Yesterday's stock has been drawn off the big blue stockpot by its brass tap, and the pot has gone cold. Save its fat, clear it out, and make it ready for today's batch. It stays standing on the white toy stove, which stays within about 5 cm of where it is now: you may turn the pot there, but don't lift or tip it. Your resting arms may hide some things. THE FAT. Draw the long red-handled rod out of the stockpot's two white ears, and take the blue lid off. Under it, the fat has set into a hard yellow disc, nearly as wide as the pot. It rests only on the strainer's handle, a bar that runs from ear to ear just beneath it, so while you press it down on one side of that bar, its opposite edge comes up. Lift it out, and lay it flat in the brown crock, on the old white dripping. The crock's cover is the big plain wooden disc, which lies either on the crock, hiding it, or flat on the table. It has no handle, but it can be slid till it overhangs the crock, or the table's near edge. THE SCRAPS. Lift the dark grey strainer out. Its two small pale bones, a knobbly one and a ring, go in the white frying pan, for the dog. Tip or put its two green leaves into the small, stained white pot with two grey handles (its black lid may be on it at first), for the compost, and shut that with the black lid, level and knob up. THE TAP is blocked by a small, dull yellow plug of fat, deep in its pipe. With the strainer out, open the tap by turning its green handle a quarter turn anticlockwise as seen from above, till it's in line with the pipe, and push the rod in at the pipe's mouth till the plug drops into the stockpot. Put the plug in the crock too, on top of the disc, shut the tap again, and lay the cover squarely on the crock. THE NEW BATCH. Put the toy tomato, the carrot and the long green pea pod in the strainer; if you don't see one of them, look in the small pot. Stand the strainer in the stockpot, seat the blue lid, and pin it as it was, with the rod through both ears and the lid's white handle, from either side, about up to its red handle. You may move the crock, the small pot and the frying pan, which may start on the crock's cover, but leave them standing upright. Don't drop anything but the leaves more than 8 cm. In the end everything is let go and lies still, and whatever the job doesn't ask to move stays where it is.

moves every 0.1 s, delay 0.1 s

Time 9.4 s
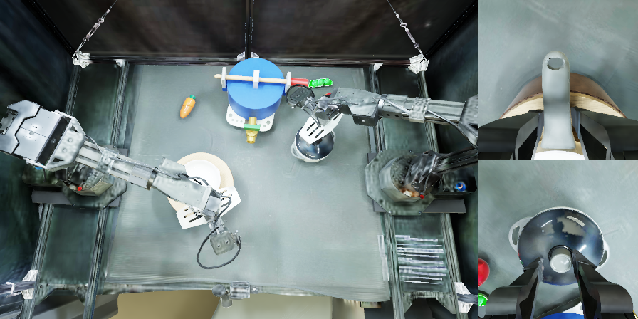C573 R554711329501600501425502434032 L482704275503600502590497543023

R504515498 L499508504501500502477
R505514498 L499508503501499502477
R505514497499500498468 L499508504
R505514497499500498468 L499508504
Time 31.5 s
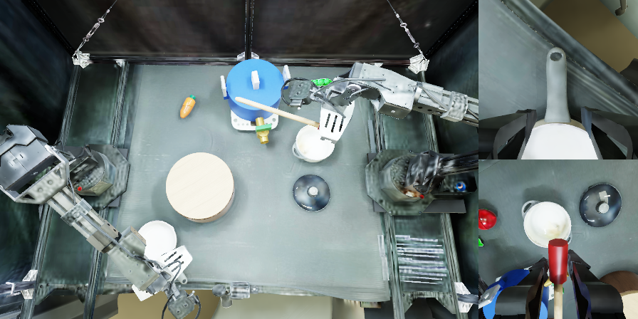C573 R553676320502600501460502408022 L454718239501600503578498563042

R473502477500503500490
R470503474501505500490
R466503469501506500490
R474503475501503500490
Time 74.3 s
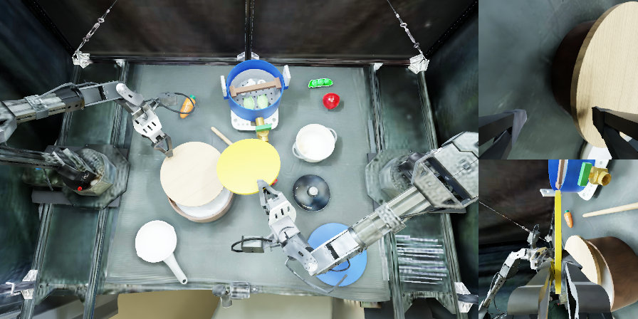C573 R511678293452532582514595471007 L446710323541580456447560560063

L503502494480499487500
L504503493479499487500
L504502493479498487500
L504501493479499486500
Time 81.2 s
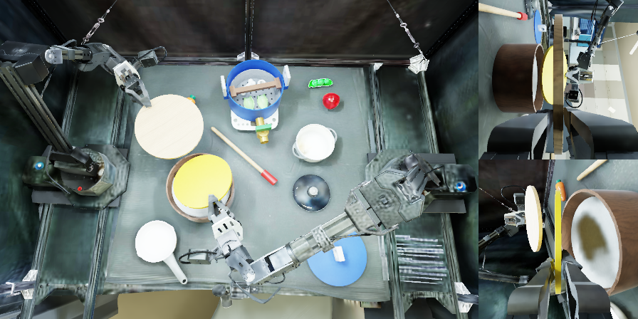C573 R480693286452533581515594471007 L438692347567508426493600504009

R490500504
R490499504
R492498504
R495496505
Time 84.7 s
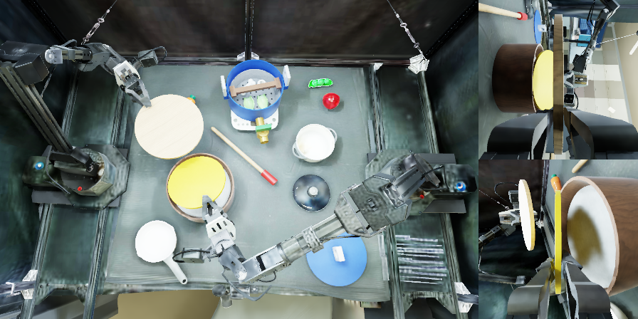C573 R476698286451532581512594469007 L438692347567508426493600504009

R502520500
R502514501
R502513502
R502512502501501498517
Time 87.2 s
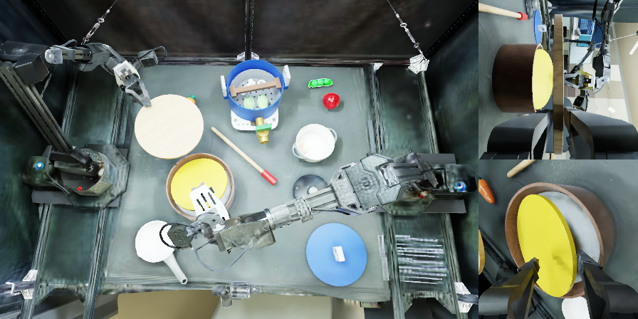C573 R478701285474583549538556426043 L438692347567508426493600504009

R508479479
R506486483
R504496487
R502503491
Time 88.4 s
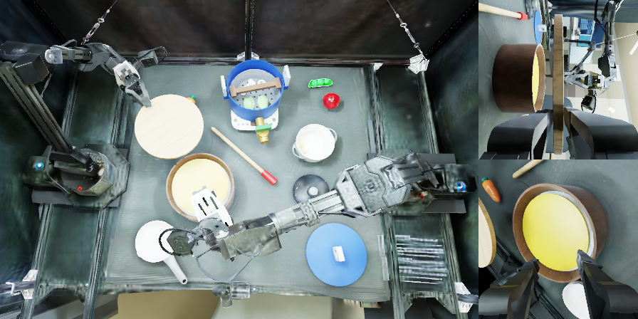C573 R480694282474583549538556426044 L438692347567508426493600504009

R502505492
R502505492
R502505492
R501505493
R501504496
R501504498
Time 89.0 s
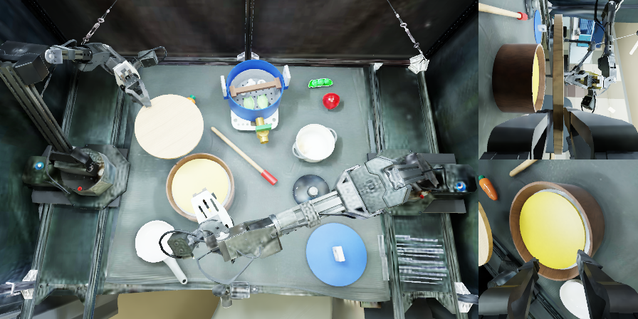C573 R480694280473584548539555426044 L438692347567508426493600504009

R501504499
R500503499
R501504499
R501504499
R501504500
R501504499
R501504500
R501504500
R506503513498501500500 L505505486
R511503526495502500500 L509510473
R508501524495502500500 L508508476
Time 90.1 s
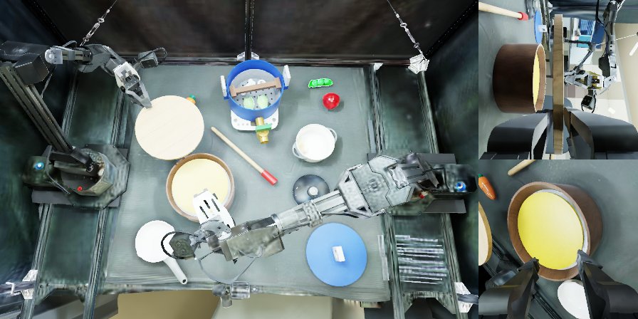C573 R482695280473584546540554426044 L439694345568507427493600504009

R509501534495505500500 L509508475
R512503538494505499500 L510509472
R515502542493505500500 L512511466
R511503533495504500500 L508508475
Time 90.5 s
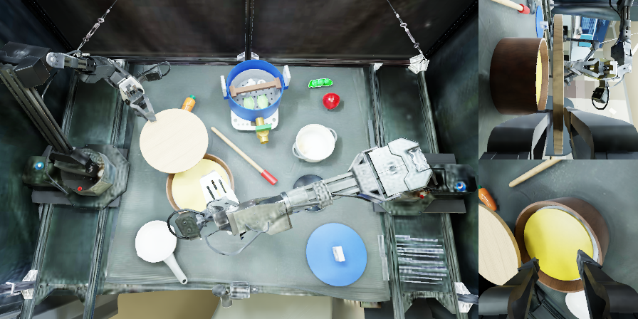C573 R485694290473587541537549421044 L442697336568508427493600504009

R511504533495504499500 L508508475
R513505534494503499500 L509509472
R515504540493504499500 L510511466
R511505535495504499500 L507508474
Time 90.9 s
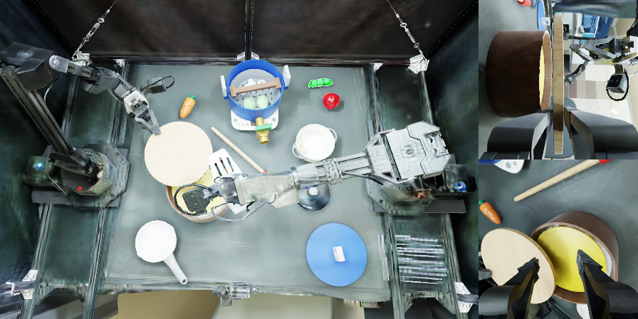C573 R489693300474590536534543416044 L445700328568508427494600504009

R512505535494504499500 L504509483
R514506535493503499500 L502512488
R516506539492504499500 L502515488
R512506534494505499500 L501512490
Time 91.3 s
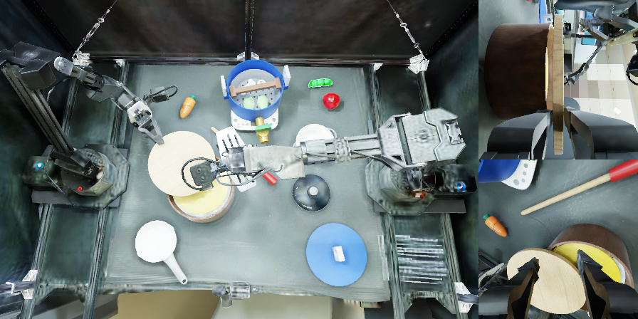C573 R493692311474592530531537413044 L447704323568508427494600506009

R512506532494504499500 L500509492
R513507533493504499500 L499508494
R515506538493504499500 L499509495
R513507534494505499500 L499508495
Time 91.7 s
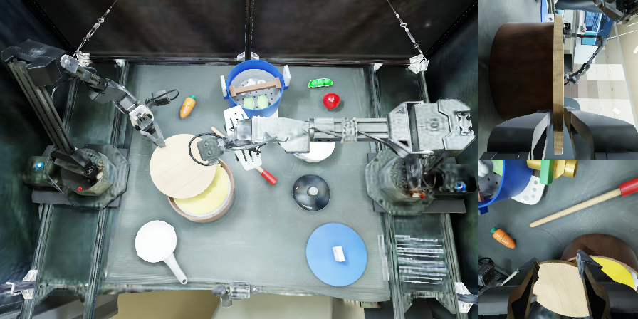C573 R497691322474594524528531409044 L447706322568507427495600505009

R513508532494504499500 L499507494
R513507534493504499500 L499506495
R515506539492504499500 L498505495
R513507532493504499500 L498505495
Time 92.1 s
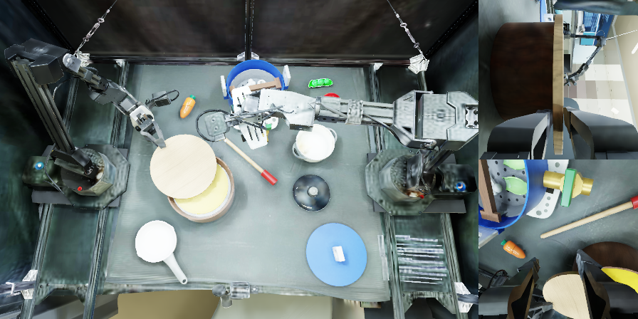C573 R501690333474595519525525407044 L447706322568506427495600504009

R513506532493505499500 L498505494499502502532
R514506532492504498500 L499505494500502502532
R515506538491504498500 L498504494499502501524
R512506533493505499500 L498503495499502501506
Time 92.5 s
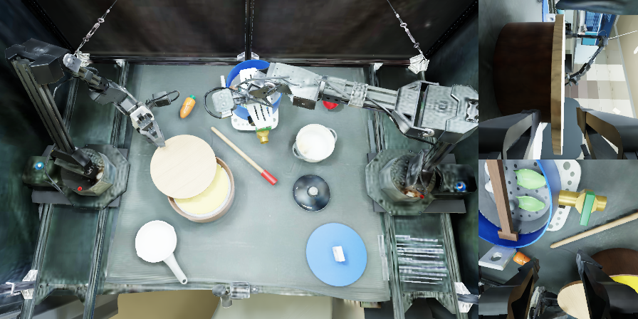C573 R505690343475596513522519404044 L447707322568508427494600505036

R511508533493505499500 L499503496
R511510534492504499500 L499503496
R513510539491504499500 L499502495
R511510532493504499500 L499502495
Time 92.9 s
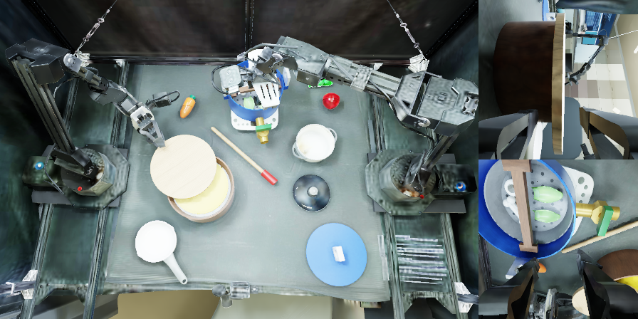C573 R509688354474596507518512402044 L447707321568508427494600505039

R510512530493504499500 L495502500
R507513526492503499500 L492502503
R507513526492503499500 L490502505
R509513526493504498500 L491502505
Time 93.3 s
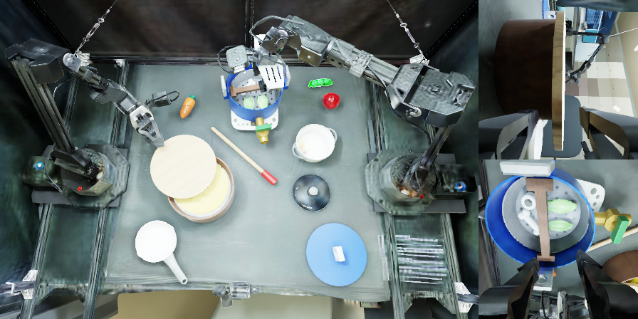C573 R513688363474596502515506401044 L446707322567508426494600505039

R507512521495503498500 L493502504
R504512513495502499500 L495502502
R501515508496501499500 L495502502
R499519505497501499500 L494502503
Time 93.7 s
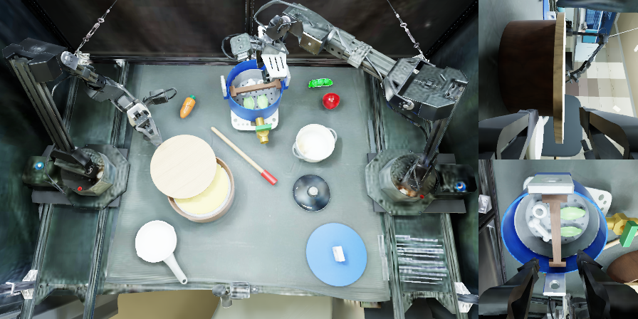C573 R515688369474597499513503401044 L444707324567508426494600505039

R498520505497501499500 L494502503
R499521504497501499500 L494502503
R500522503497501498500 L494502503
R500523503497501498500 L494502503
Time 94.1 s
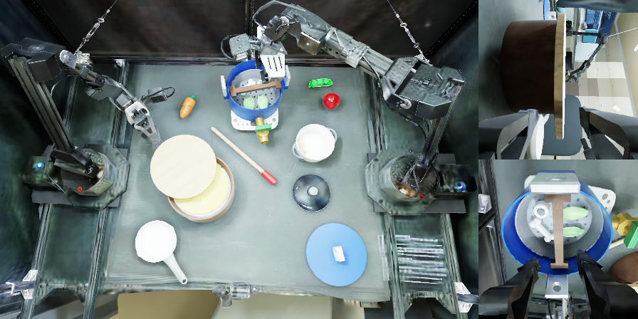C573 R514690370473596500513503401044 L443707325567508426494600505039

R501520503497501498500 L495502502
R502518502497501498500 L497502500
R502517501497501498500 L498502499
R503515501497501498500 L498502499
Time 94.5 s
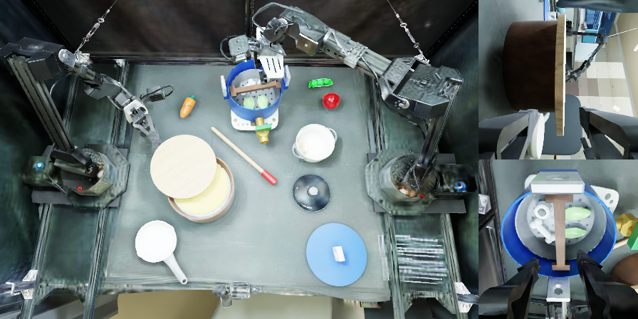C573 R513692370473596500512503401044 L442707326567508426494600505039

R503515501497500498500 L498502499
R503515501497500498500 L498502499
R503515501497501498500 L499502499
R502514501497501498500 L499502499
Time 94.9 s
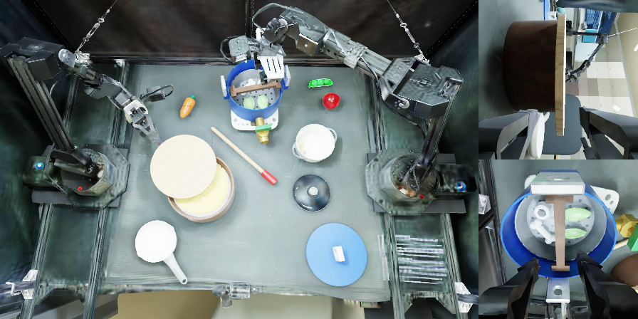C573 R513692370473596500513503401044 L441708326567508426494600505039

R502515501496501498500 L499501499
R502514502497501498500 L499501499
R503514502497501498500 L499501499
R502513502497501498500 L499501499
R502513502497501498500 L499501499
R502513502497501498500
R502513502497501499500
R502512502497501499500
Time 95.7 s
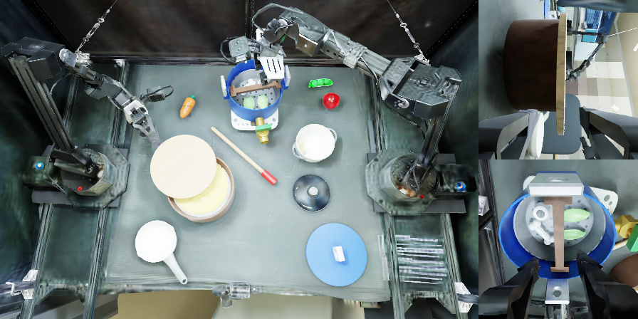C573 R513693370474597499513502401044 L441708326567508426494600505039

R502510502
R502510503
R502510502
R502510502
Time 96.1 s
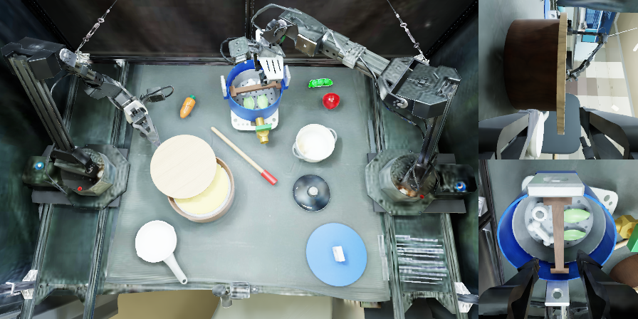C573 R513693370474597498513502401044 L441708326566507426494600504039

R502509502
R502509502
R502509502
R502509502
R502506502
R501504501
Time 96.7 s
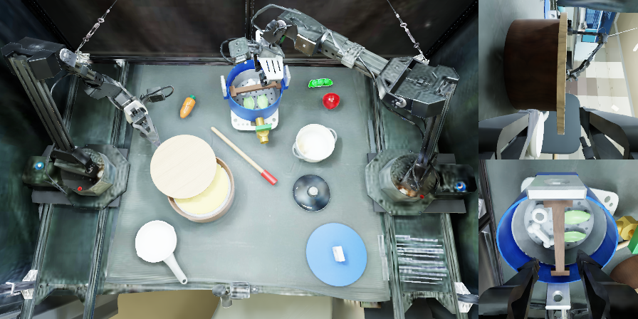C573 R514695370474597497512501401044 L441708326566507426494600504039

R501503500
R501503500
hold
R499511499
R497521499
R495527498
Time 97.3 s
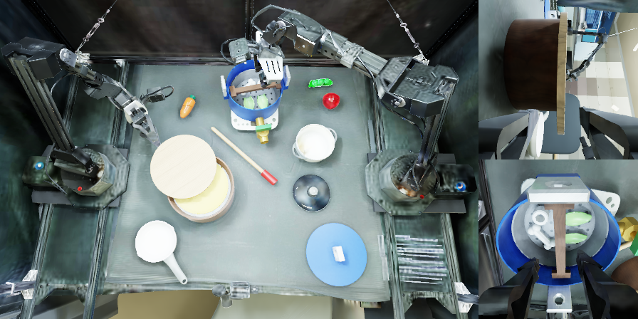C573 R513697371474597497512500401044 L441708326566507426494600504039

R494528497
R494524496
R494521496
R494516495
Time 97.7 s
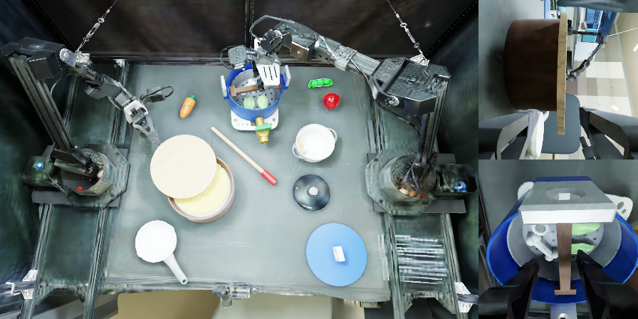C573 R512705372474597498511500401044 L441708326566507426494600504039

R495515493
R496509493
R497505494
R497503494500499499460
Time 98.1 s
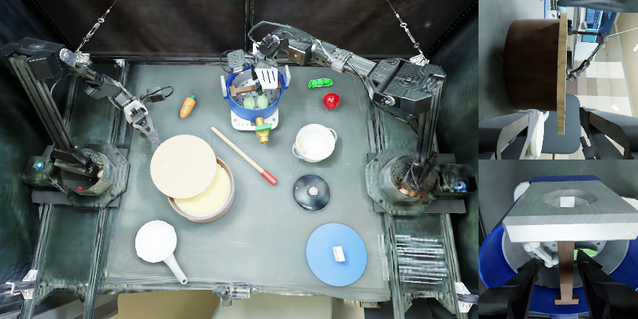C573 R512709372474597498511500401044 L441708326566508426494600504039

R497502494500499499460
R498501496500499500470
R500501499500500500485
R500501498500500500485
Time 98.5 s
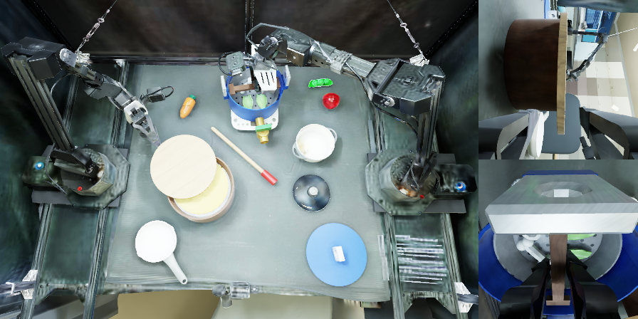C573 R511709371475597497512500401016 L441708326566508426494600504039

R500502498499500499485
R500493498
R500485499
R499473499
R497463501
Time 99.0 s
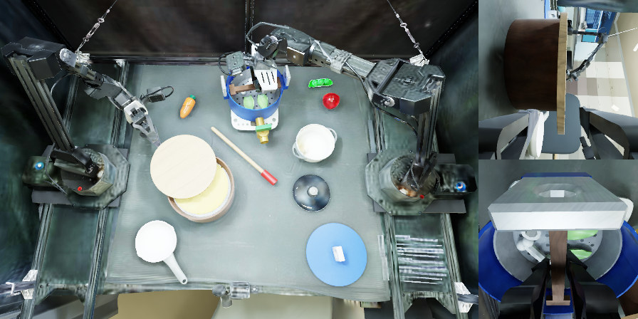C573 R512708370476597496512499401016 L441708326566508426494600504039

R497452502
R497444502502501503490
R498439501503501503490
R498437501503501503490
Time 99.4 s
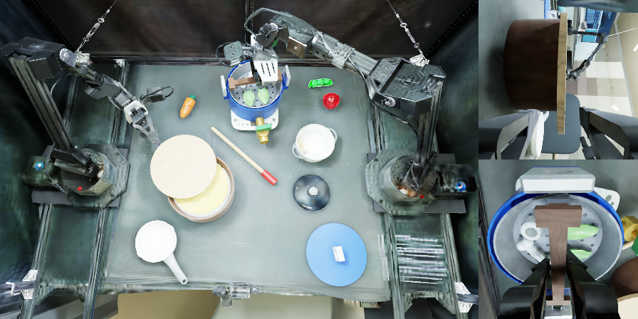C573 R511696370478597495513497401016 L441708326566508426494600504039

R500437497502500503490
R502438493502499503490
R508454480502497503490
R513469469502495503490
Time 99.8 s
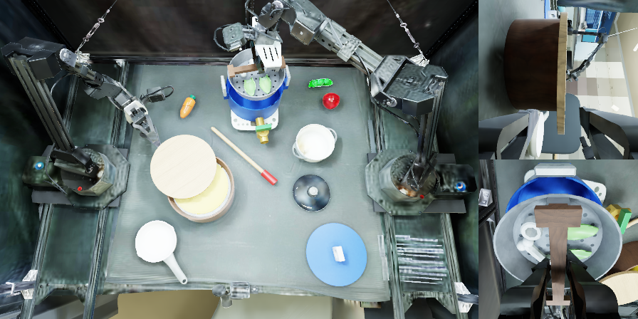C573 R512680369477597495513498401016 L441708326566508426494600504039

R514481461501493502490
R514488458501491502490
R515491458501491502490
R516492460501492502490
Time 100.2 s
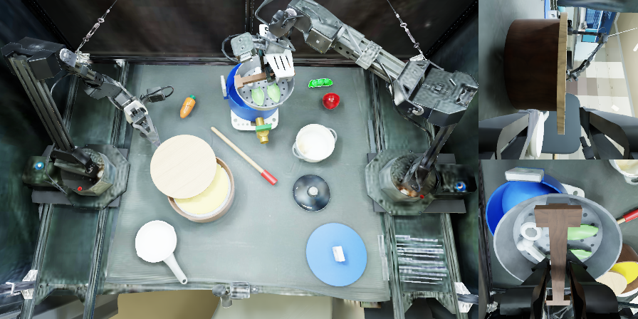C573 R518676357477597494521499402016 L441708326566508426494600504039

R515493460501492502490
R514494458500491502490
R514494458500491502490
R512495458500492501490
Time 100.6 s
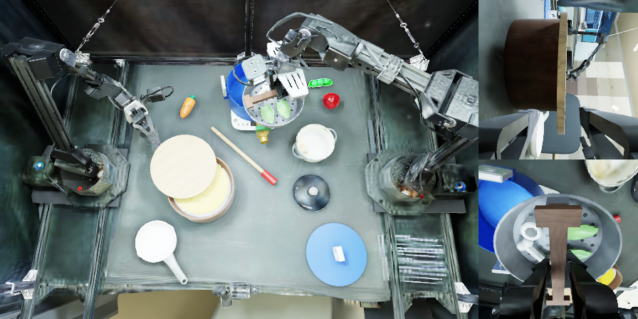C573 R523675344477597492530499405016 L441708326566508426494600504039

R509495457500492501490
R507496457500491501490
R504497456500491501490
R502497456500492501490
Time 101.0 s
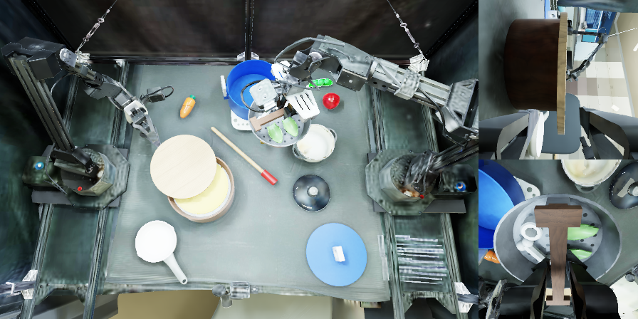C573 R527675330477597489540499408016 L441708326566508426494600504039

R500498457500493501490
R499498457500493501490
R498498457501492500490
R498499458501492500490
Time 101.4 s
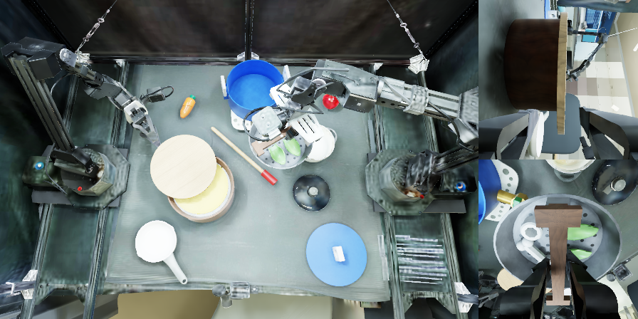C573 R527674316478597487549499413016 L441708326566508426494600504039

R497499457500492500490
R497498457500493500490
R497498459500493500490
R497498458500493501490
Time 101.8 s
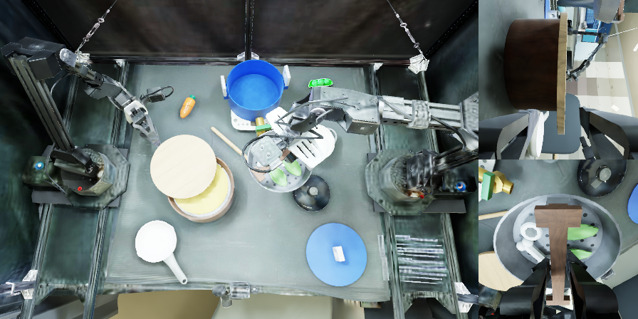C573 R526674302480597485557499418016 L441708326566508426494600504039

R496498457500492501490
R495498458500493501490
R494498458500493501490
R493498457500493501490
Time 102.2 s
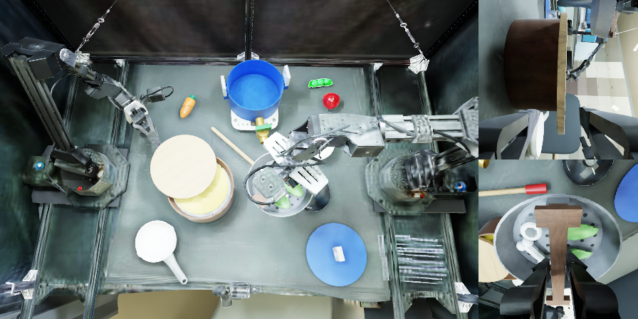C573 R525674288481597483564499424016 L441708326566508426494600504039

R494499457500492500490
R493500457500492500490
R492501457500492500490
R492502458500492501490
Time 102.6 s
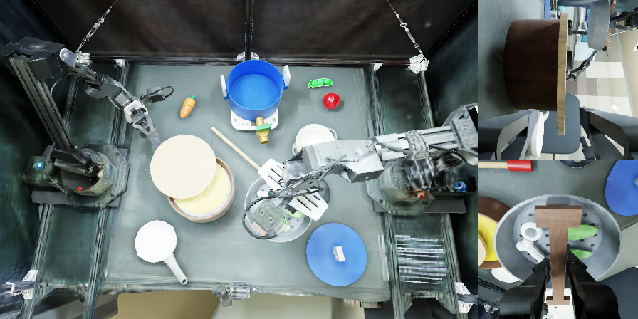C573 R524675274483597481572499430016 L441708326566508426494600504039

R489509462500491501490
R484517465500490501490
R482520470500491501490
R481524477500491501490
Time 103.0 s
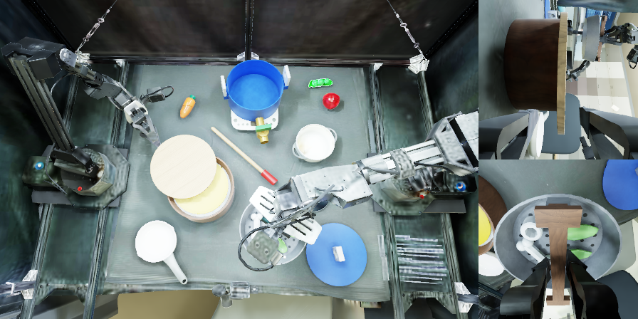C573 R520680262485597480579499438016 L441708326566508426494600504039

R479528482500491501490
R478530486500492501490
R478530489499492501490
R478531490499492501490
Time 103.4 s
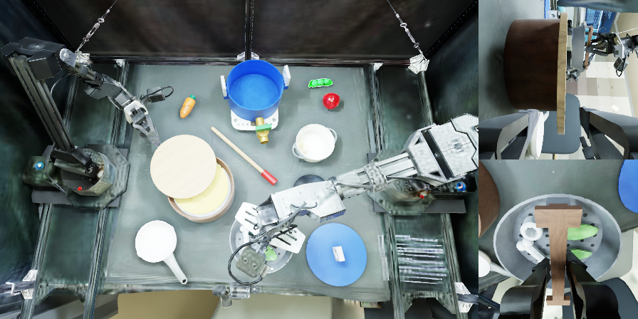C573 R514691258488597479585499447016 L441708326566508426494600504039

R478531493499493501490
R478531493499493502490
R478530495499494502490
R479526496499495501490
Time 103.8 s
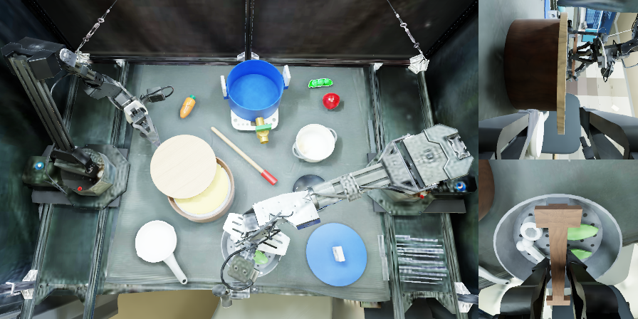C573 R508703255490597478590499456016 L441708326566508426494600504039

R484515498500497501490
R489512499
R493512499
R493512499499499502490
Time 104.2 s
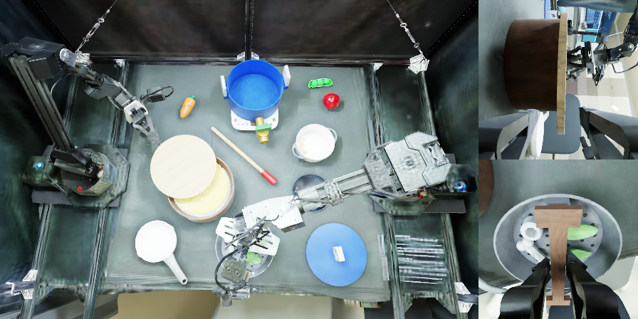C573 R503711254491597477591499459016 L441708326566508426494600504039

R496512500
R498510501
R499506501
R499506502
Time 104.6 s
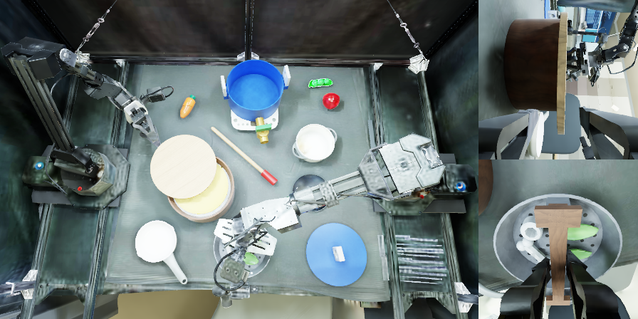C573 R502715254490597477592500461016 L441708326566508426494600504039

R499506501
R499508502
R500507501
R500505502
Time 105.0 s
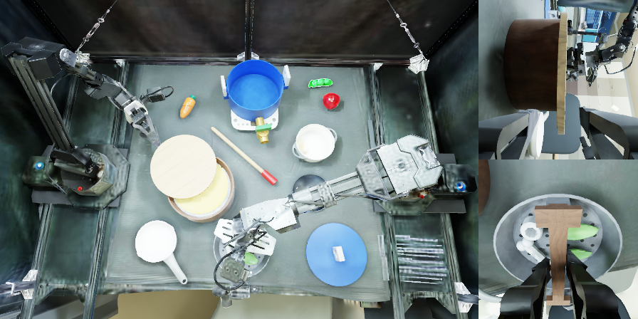C573 R502717254490597477592500461016 L441708326566508426494600504039

R501503501
hold
hold
hold
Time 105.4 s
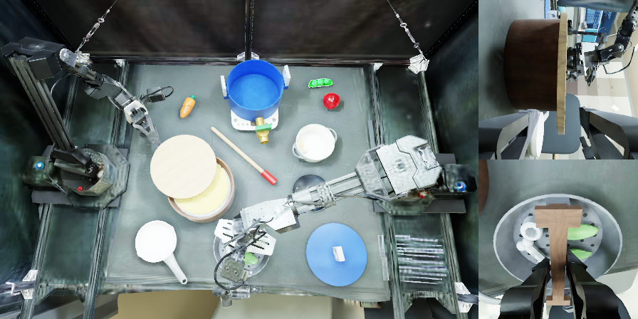C573 R502718254490597476592500460016 L441708326566508426494600504039

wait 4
L495499502503506503500
L490497504505511506500
L488495507508516508500
L488494508510518509500
L492493508511518510500
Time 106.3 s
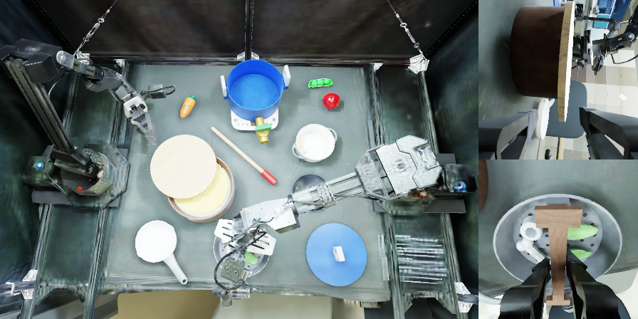C573 R502718254490597476592500460016 L438708327556516418487599510039

L495492509512518510500
L500491509514517509500
L503490509514517509500
L508489510515516509500
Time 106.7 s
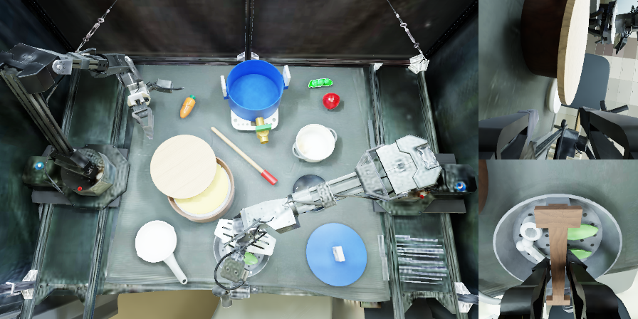C573 R502718254490597476592500460016 L436706330534533412478594527039

L512489511516516509500
L516488511517515509500
L519487511518514508500
L523486511518513507500
